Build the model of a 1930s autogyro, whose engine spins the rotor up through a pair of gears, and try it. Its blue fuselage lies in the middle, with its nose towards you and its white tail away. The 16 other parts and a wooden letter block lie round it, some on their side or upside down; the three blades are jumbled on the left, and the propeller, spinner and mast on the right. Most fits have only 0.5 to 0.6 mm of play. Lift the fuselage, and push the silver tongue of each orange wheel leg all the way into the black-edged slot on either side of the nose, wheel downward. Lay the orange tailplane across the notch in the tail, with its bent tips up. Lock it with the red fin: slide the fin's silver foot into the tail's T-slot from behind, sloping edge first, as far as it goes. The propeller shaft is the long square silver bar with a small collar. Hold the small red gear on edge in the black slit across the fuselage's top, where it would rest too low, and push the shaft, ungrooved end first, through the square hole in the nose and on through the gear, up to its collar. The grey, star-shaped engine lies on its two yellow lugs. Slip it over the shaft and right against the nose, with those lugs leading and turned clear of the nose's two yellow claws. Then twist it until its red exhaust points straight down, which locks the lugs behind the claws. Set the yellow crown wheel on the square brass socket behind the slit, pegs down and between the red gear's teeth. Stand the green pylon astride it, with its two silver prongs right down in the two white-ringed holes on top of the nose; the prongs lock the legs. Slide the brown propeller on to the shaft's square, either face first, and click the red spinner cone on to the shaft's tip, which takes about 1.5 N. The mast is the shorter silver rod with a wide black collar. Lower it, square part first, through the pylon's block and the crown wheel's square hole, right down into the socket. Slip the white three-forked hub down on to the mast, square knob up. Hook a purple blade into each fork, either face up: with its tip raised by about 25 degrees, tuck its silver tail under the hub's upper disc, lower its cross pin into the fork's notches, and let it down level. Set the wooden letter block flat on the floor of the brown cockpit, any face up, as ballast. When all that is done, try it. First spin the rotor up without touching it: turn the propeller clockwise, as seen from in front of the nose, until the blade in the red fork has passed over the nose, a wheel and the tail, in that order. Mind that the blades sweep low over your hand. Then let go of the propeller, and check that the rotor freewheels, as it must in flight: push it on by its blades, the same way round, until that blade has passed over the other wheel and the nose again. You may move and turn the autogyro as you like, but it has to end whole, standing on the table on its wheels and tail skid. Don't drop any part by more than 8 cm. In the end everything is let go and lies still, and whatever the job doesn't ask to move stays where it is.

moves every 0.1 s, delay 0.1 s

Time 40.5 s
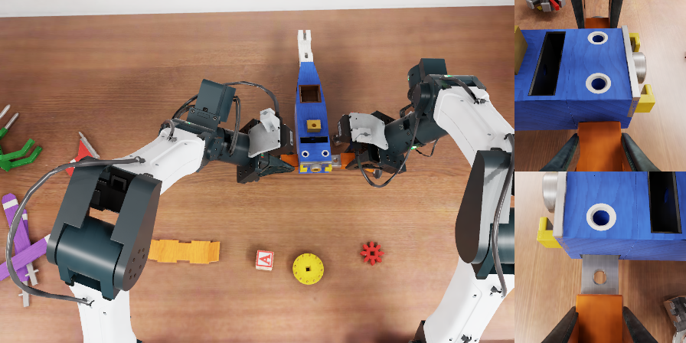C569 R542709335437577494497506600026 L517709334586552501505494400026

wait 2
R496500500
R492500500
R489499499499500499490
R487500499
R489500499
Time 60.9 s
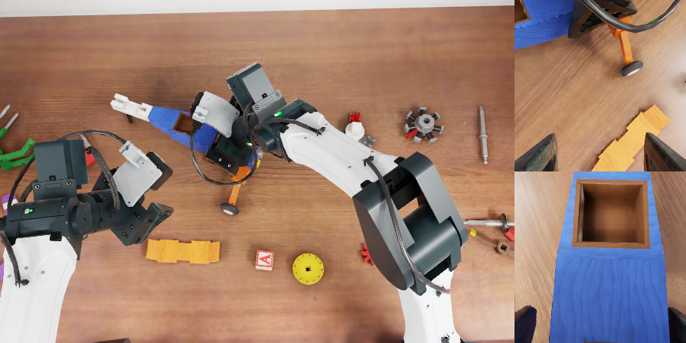C569 R480707345442579521535501594081 L460691310545581538570494429056

R512481495 L494517490500526517500
R508492494 L494517490500526517506
R508496493 L495518489500527517506
R507495494 L495518488499527517500
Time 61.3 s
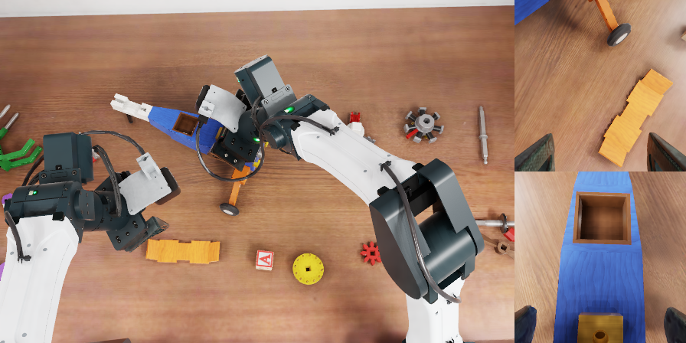C569 R482703345441577523535500594081 L459696306541588525552500415061

R507495494 L495518488499527517500
R506494497 L494519488498526517500
R504494499 L494519488498526517500
R502496500 L493519487497526517500
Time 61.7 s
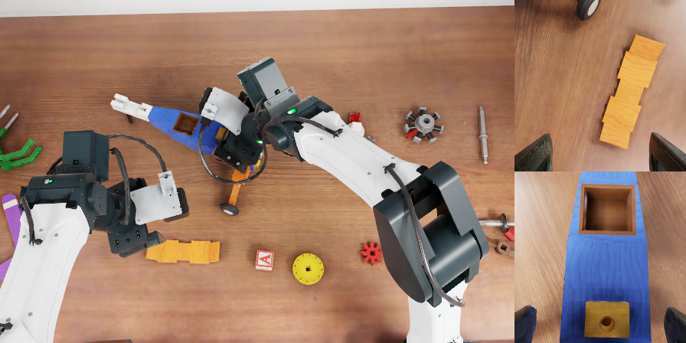C569 R484702344441578522536500593081 L458702302532594512526504404062

L493519486497526517500
L494520489498520513500
L495519492498514509500
L496520490497509507500
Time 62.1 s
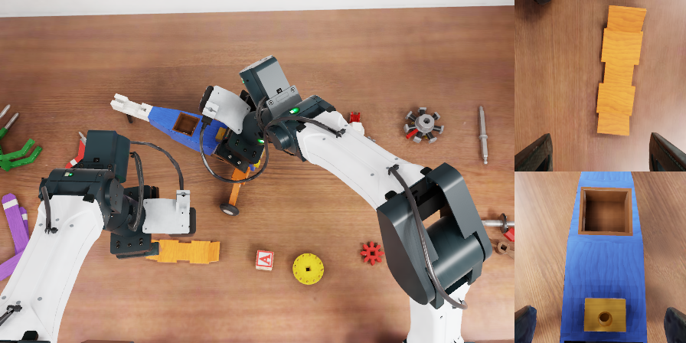C569 R484701344441578522536500593081 L457706300523597506508504400062

L498521489497507505500
L499520488496506504500
L499519489496505504500
L500519489496505504500
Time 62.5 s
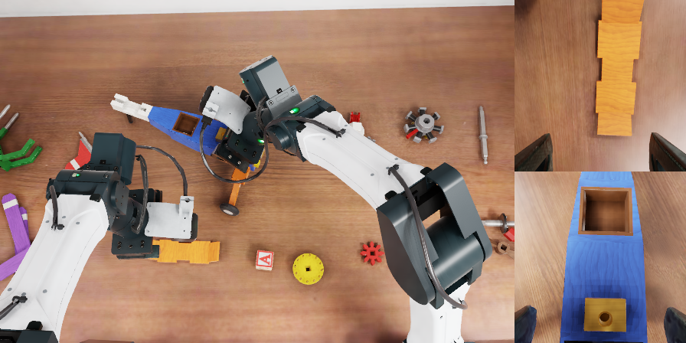C569 R484701344441578522536500593081 L457709300520598505503504400062

L499518489497505504500
L499515489497504503500
L498513489497503503500
L499511490497503503500
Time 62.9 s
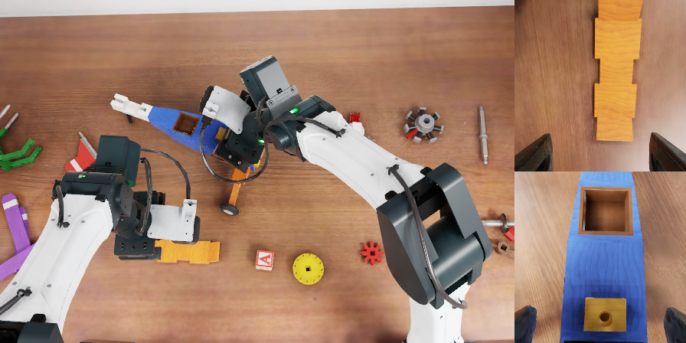C569 R484701344441578522536500593081 L457711300519598504501504400062

L499511490497503503500
L499510490497503502500
L499510490497503502500
L499508492497502502500
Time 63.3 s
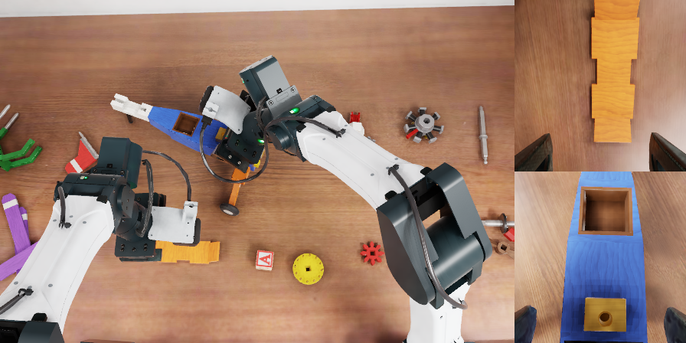C569 R484701344441578522536500593081 L457713298518598502500503400062

L499505496
L499502498
hold
hold
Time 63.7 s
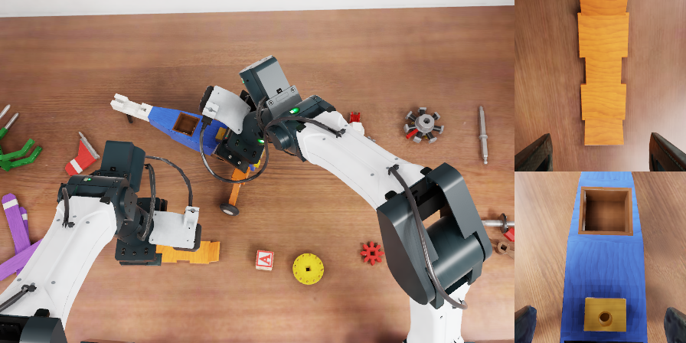C569 R484701344441578522536500593081 L457714297517599501499501400062

hold
L502509499
L504519499
L503516497
L503516496
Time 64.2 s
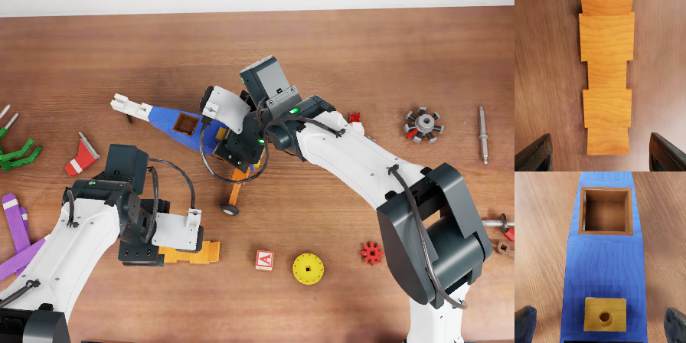C569 R484701344441578522536500593081 L457718297517599501497501400062

L503514499500499499500
L503516498
L502510497
L503508498
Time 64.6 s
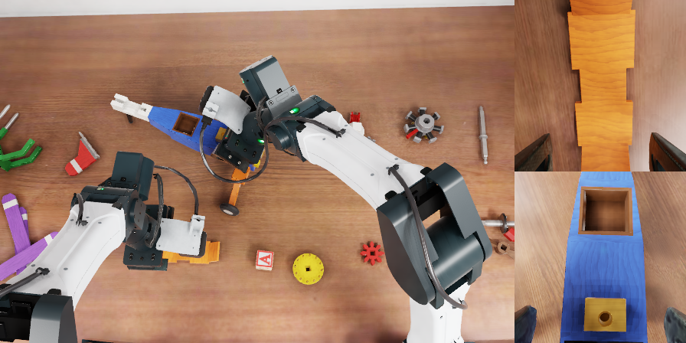C569 R484701344441578522536500593081 L458723297517599502496502400062

L503507500
L503509499
L503509498
L503508499
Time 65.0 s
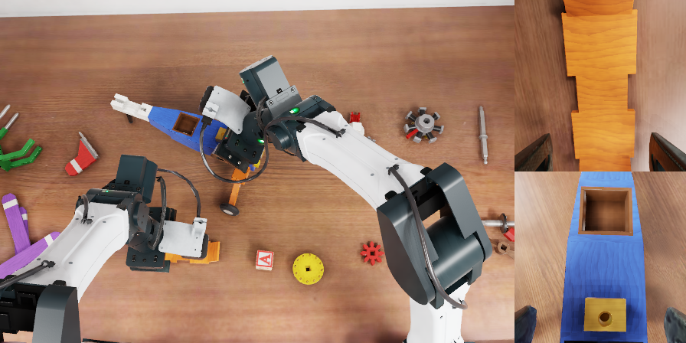C569 R484701344441578522536500593081 L459726297517598502496503400062

L503508499
L502506499
L501503499
L501501500
